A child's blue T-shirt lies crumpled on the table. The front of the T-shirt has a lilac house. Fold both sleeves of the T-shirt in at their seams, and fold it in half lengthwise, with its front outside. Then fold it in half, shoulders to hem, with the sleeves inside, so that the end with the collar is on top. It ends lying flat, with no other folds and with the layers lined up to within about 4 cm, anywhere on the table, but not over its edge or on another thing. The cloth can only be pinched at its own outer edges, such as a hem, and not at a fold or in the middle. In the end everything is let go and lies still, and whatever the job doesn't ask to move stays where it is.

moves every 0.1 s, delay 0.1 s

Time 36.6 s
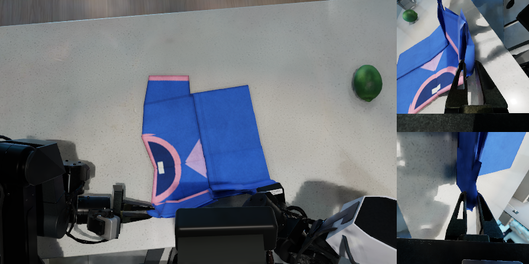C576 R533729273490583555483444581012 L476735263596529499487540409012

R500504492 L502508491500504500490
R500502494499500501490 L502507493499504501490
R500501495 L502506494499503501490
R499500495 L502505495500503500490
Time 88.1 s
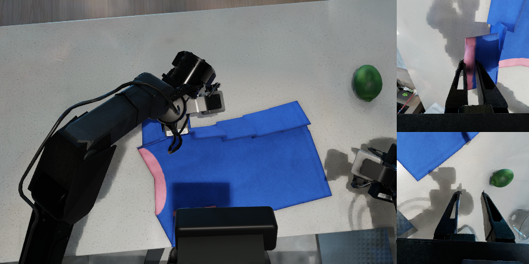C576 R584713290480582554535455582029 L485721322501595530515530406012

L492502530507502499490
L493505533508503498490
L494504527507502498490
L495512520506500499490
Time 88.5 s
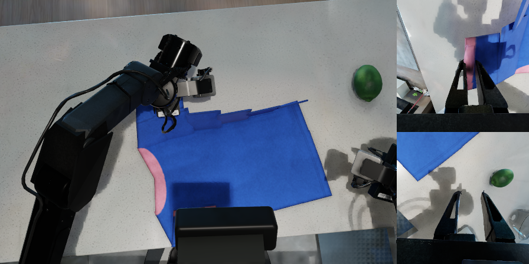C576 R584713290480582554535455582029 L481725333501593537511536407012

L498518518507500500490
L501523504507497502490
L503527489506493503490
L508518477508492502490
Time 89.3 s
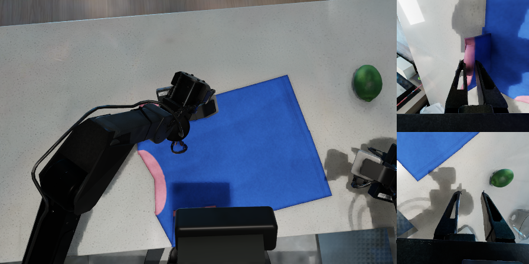C576 R584713290480582554535455582029 L482740328489583555520556419012

L508499487509498499490
L508499490507499499490
L506499491505500499490
L507498493505500499490
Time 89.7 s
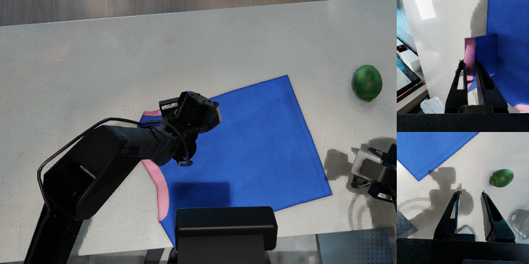C576 R584713290480582554535455582029 L483741324486577562522564426012

L506499493505500500490
L507499492506500500490
L507500492505500499490
L507500494503501499519
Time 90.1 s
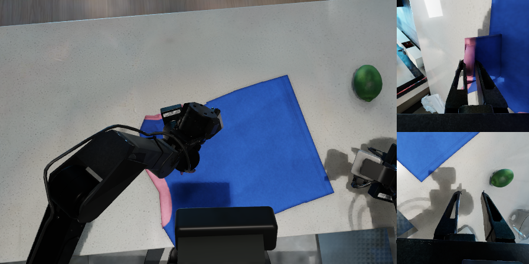C576 R584713290480582554535455582029 L483741322484572568523569432012

L505498497501501499519
L505496499500500499514
L505493501
L505493501
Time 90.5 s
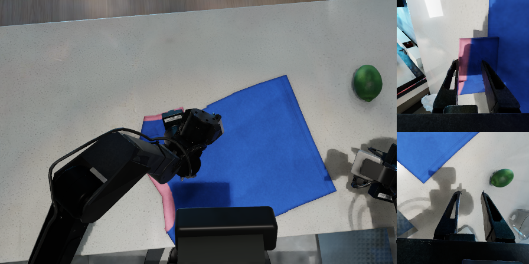C576 R584713290480582554535455582029 L483743321484573567522569431029

L505493501
L505493501
L505493501
L505493501
L505493501
L505493501
L503495501
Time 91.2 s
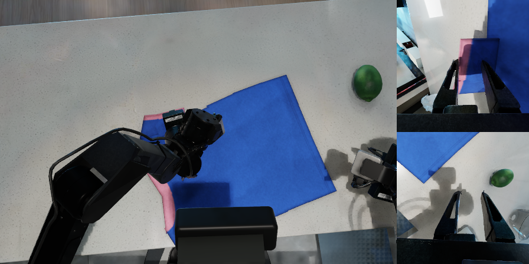C576 R584713290480582554535455582029 L484743321484572567522569431029

L502496501
L501497501
L501498501
L501498501
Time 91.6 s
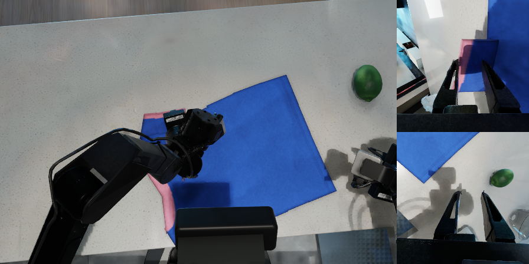C576 R584713290480582554535455582029 L484742321484572567522569431029

L501498501
L501498501
L500498501
hold
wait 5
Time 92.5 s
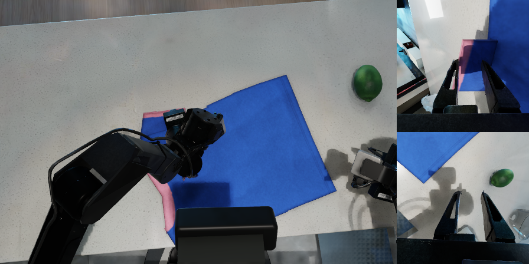C576 R584713290480582554535455582029 L484742321484572567522569431029

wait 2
L502500495
L504499491
L507499485
L508499480
L510500475
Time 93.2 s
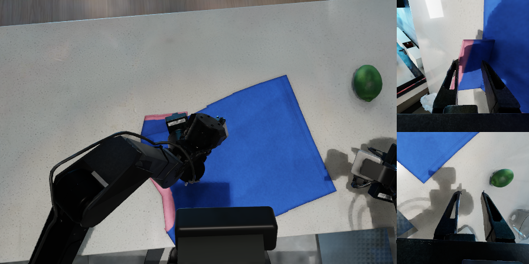C576 R584713290480582554535455582029 L486741317484572568523569432029

L511501474
L507502481
L505502484
L505502485
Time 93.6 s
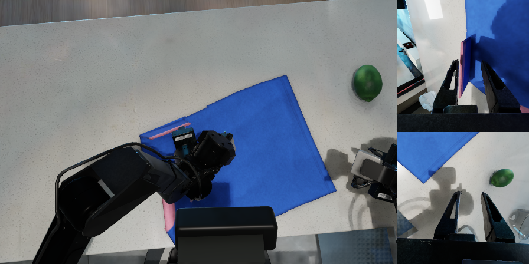C576 R584713290480582554535455582029 L489741309485572568524569432029

L506502486
L504502487
L502502490
L502502491
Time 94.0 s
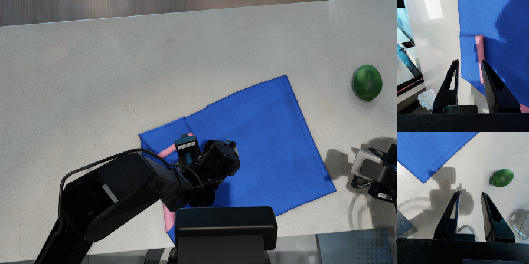C576 R584713290480582554535455582029 L491741305485572568523569432029

L502502492
L502502491
L503503490
L502503493
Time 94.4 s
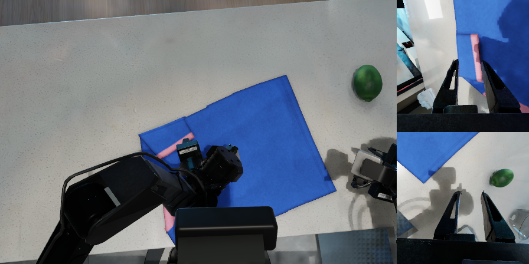C576 R584713290480582554535455582029 L492740303485572568524570432029

L501503496
L499502498
L499502498
L499502498
L499502498
L499501498
L500501499
L500501499
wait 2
L502500497498501497500
L504499495497501494500
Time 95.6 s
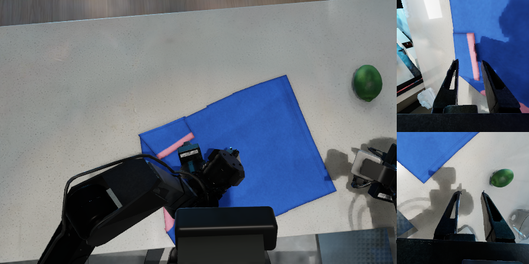C576 R584713290480582554535455582029 L493741301486573567523568431029

L505496493494501489500
L507493492492501486500
L507491491492501485500
L507493490491501485500
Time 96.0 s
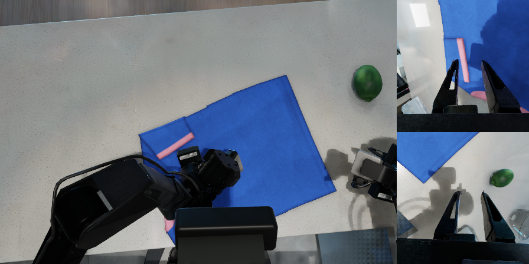C576 R584713290480582554535455582029 L497740297502580559533556424029

L508496487491501485500
L510497485491501485500
L514499479491501485500
L516499477491501485500
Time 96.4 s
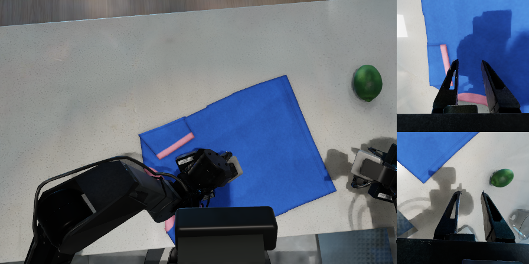C576 R584713290480582554535455582029 L502739291521585548543536417029

L519499474491501485500
L521499472491502485500
L523499470491502485500
L523499469491502486500
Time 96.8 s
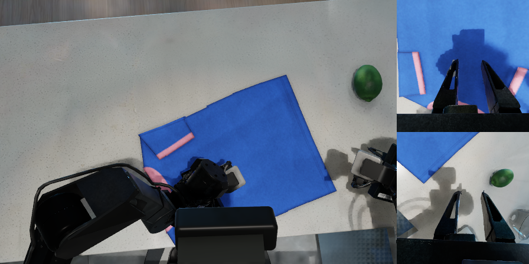C576 R584713290480582554535455582029 L510739280541584537548515413029

L515500479494502491500
L514502479495502492500
L519502474493501489500
L517502475494502491500
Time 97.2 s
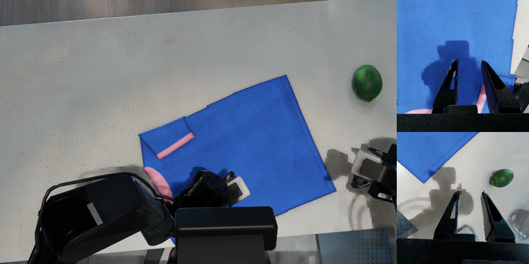C576 R584713290480582554535455582029 L518738271554579529548499412029

L514505478495502492500
L513506481495501492500
L511508481496501494500
L509507485496501495500
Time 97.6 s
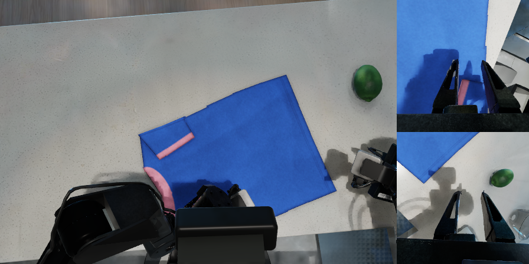C576 R584713290480582554535455582029 L523740264563574523546489412029

L507504489497501496500
L505504492498501497500
L505505493498501497500
L504506493
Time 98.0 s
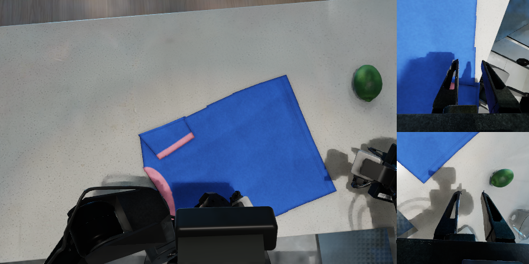C576 R584713290480582554535455582029 L526741260567572520544483412029

L503506493499500498500
L504505493498501497500
L503506493498501498500
L502504496
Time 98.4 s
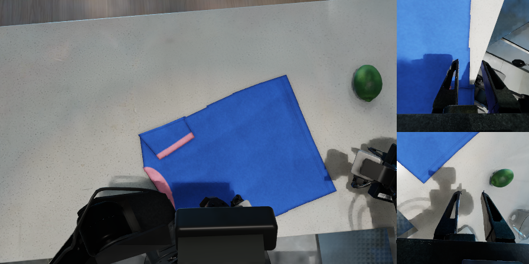C576 R584713290480582554535455582029 L527743258569570519544480412029

L501502498
hold
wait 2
L501507498
L501514497
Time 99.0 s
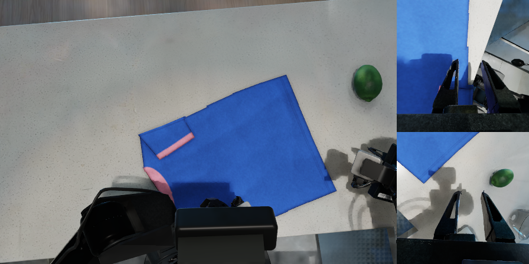C576 R584713290480582554535455582029 L528743258570569519543480412029

L500515496
L499513497
L500510499
L500509499
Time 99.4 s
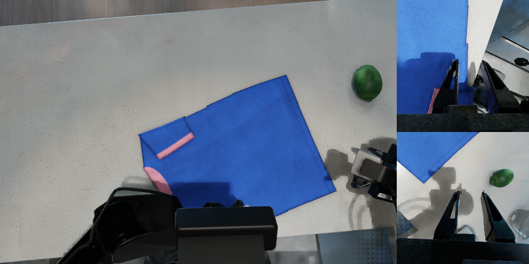C576 R584713290480582554535455582029 L528748256570570518543480412029

L499509499
L499508500
L499508501
L499509501
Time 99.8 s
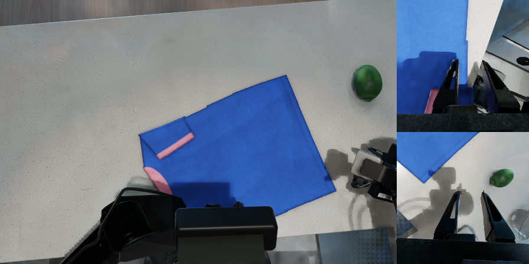C576 R584713290480582554535455582029 L529750256570569518543479412029

L498508501500500501471
L497508499499500501471
L497506498499500502484
L497506499499500502488
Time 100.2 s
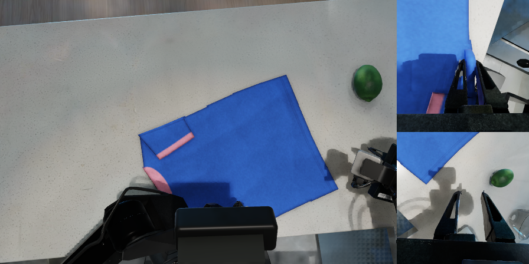C576 R584713290480582554535455582029 L529751256571568518543479412012

L497505499499500502488
L496506499499500502488
L496506498
L496506498
L496506499
L497505499
L497505499
L497505499
L497505499
L497505499
L497505499
L497505499
L497505499
L497504499
L497504499
L496493502497501501490
L495482505493501500490
L493464513492500498490
L495448521492500496490
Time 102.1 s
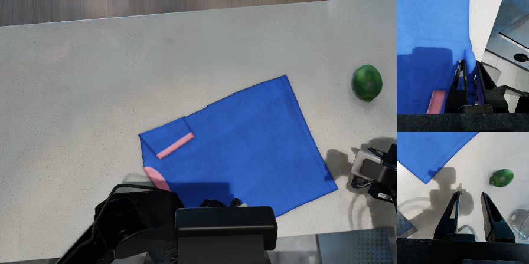C576 R584713290480582554535455582029 L525749255568573509542472414012

L495439533498499496490
L493440540503499497490
L489446543506500498490
L487449545508500499490
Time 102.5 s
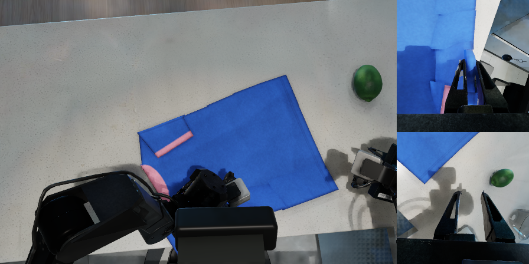C576 R584713290480582554535455582029 L521730267568573507541470414012

L486453548508500499490
L486454548507500499490
L487465546506499499490
L488474542506500498490
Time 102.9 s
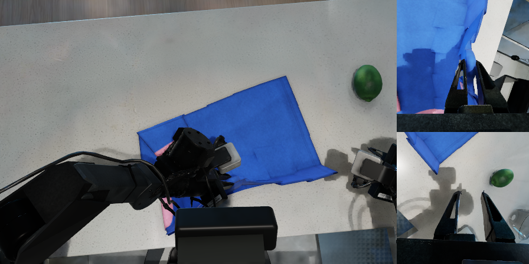C576 R584713290480582554535455582029 L514716283566574511540478411012

L489481538505500498490
L488489538504499499490
L488495539503499498490
L487500539503499499490
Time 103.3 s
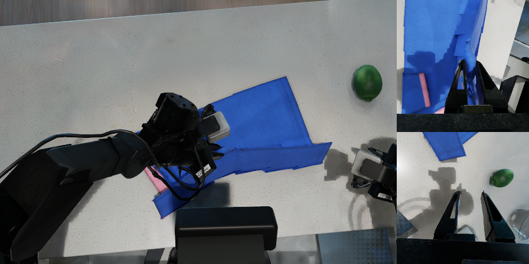C576 R584713290480582554535455582029 L509714297566574513539481410012

L487505538502499499490
L488509536501499498490
L490509529
L494515518499499498490
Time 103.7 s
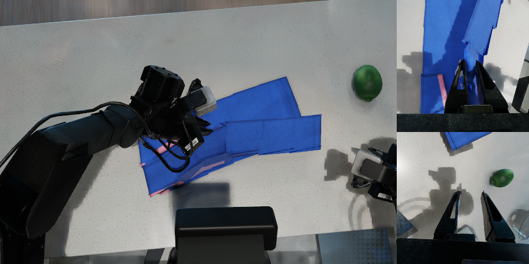C576 R584713290480582554535455582029 L504719309566574513540480410012

L499519510498500497490
L502525503495499496490
L504526498493499495490
L502518503490499493490
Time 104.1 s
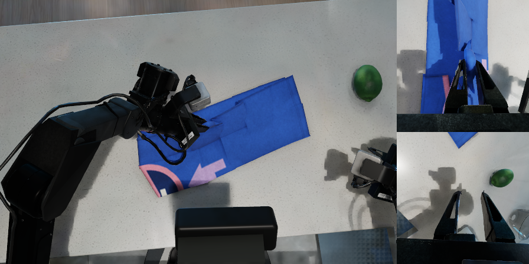C576 R584713290480582554535455582029 L504728309569572507539471413012

L498512510487499492490
L493507522486498491490
L491505528486498490490
L491506529489498491490
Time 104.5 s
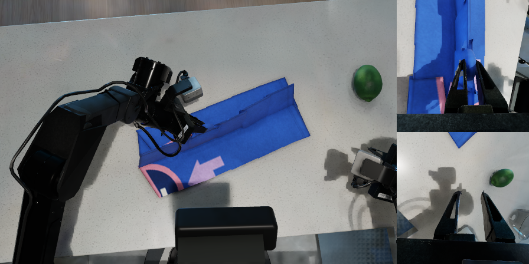C576 R584713290480582554535455582029 L502733313577563491535447423012

L493507525493498493490
L495505520496498494490
L497503516498498494490
L498500512499499495490
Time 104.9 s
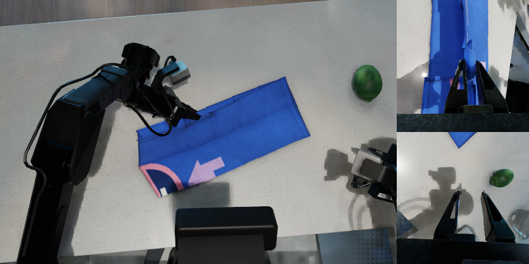C576 R584713290480582554535455582029 L499737320582555487532436430012

L498499511499499496490
L499498511500499497490
L499498511500499497490
L499498510500500496490
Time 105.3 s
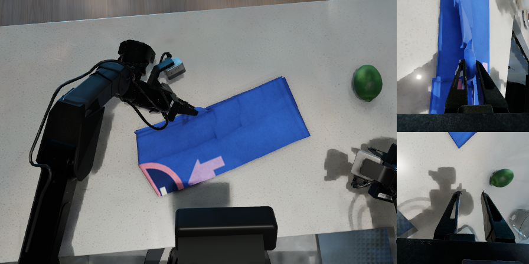C576 R584713290480582554535455582029 L498738322584552486531432434012

L499499510500500496490
L499498509501499497490
L500496507502499498519
L501494505503500499519
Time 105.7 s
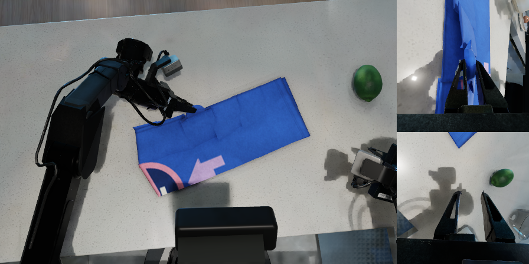C576 R584713290480582554535455582029 L497740324585550484530429436015

L502493505503500499514
L502493504503500498500
L502494503503500498500
L502494504
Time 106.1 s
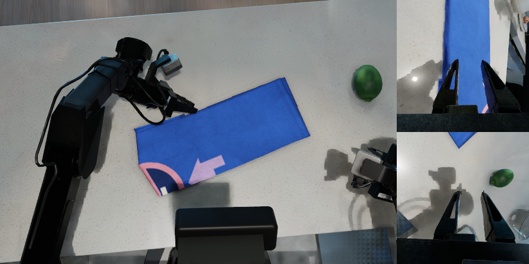C576 R584713290480582554535455582029 L497740324586549485529429436029

L501493504
L501493504
L501493504
L502493505
